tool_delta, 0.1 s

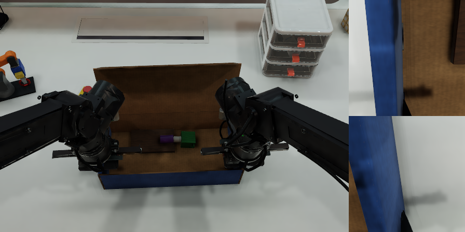R 130 664 349, -1 99 17, 100 1 4, 8. L -151 669 342, 0 98 18, 100 -1 4, 8. Camera 698, 0 82 58, 100 0 0

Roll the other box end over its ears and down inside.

R502500504499501501515 L500500500500500500492
